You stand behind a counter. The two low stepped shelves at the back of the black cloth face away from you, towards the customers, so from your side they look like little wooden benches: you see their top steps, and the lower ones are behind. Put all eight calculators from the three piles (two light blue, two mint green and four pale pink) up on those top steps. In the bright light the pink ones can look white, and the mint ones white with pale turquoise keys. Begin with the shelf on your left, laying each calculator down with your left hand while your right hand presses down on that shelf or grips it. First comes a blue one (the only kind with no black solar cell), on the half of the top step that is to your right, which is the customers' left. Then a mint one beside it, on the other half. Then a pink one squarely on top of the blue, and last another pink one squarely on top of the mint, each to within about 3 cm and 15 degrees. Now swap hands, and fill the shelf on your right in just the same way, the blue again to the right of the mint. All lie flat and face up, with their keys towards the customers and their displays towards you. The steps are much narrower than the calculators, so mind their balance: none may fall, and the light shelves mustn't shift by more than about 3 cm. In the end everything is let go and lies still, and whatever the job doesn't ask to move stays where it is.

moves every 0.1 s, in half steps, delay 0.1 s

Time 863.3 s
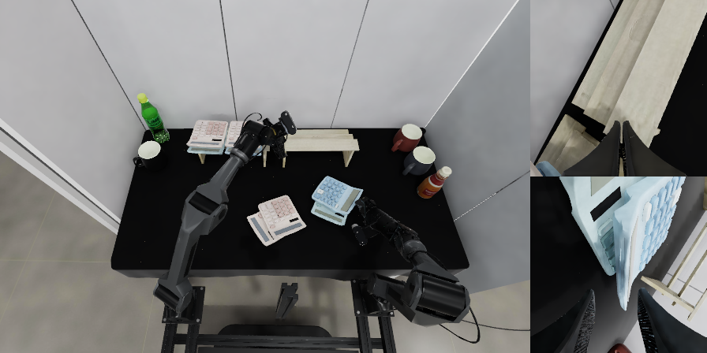C560 R582733355475563574449426545033 L516709410539579548542531415000

R498486508
R498486508
R499488506
R501490507
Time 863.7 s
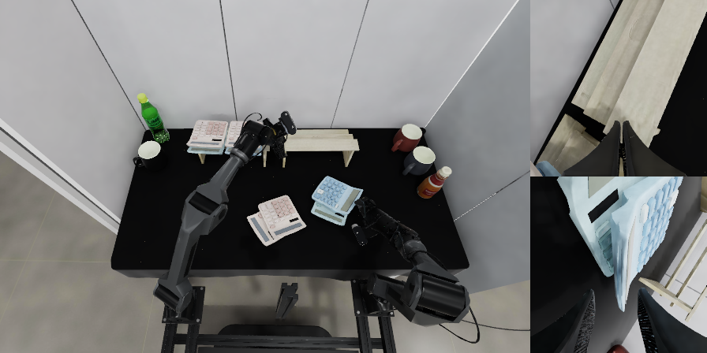C560 R582733355474562574450426544033 L516709409539579548542531415000

R502492505
R500494504
R501496503
hold
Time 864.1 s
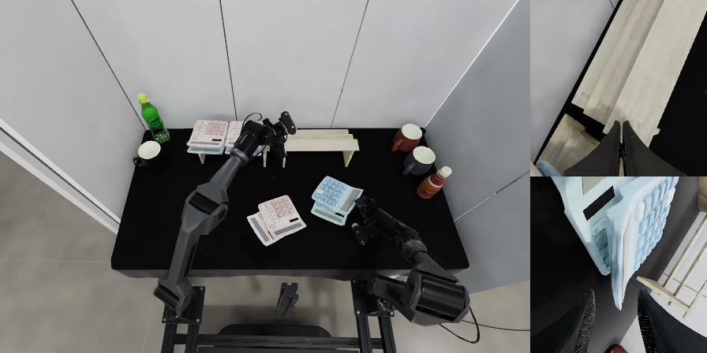C560 R582732356473561575450425543033 L516709409539579548542531415000

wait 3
R494510515 L500514500503502499500
R492524529 L500526500508500497500
R489534539 L502532501509500496500
R491540540 L503526504512500495500
R493532532 L503514504512502495500
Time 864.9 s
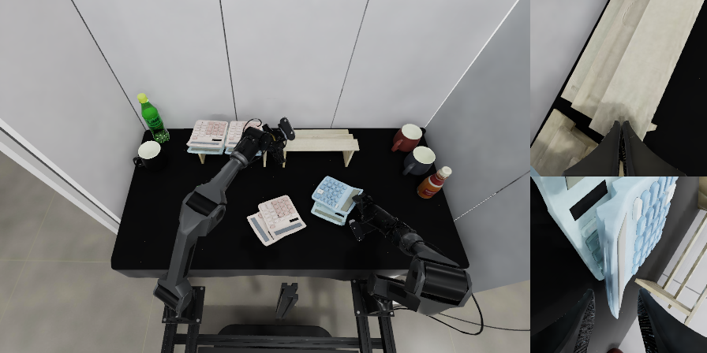C560 R580735361474560575450425543033 L515716409539578549542532415000

R493526526 L503524499506502496500
R494516515 L501528498
R495510506 L500532496
R496508500499498497489 L498532495
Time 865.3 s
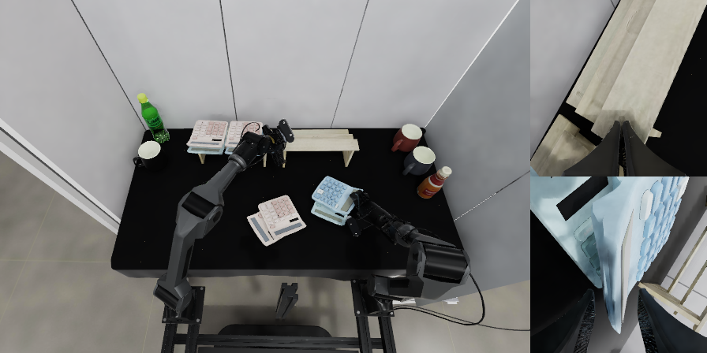C560 R580737364474561575450425544033 L515715409541574553543535417000

R496508500499496497489 L498532495495502504500
R496508498498498499494 L498532495495502504500
R496508498 L498532495495502504500
R496506498 L498532495495502506500
